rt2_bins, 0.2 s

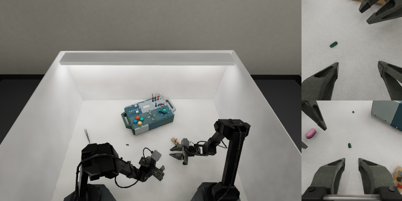R 268 -125 52, 19 83 -53, 97 -24 -3, 23. L 197 -31 65, 53 -44 -73, -62 -78 1, 60. Camera -127 18 975, 67 -1 -74, -1 -100 1

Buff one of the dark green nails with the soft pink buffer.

0 130 151 126 131 128 144 168 114 159 127 135 139 142 32
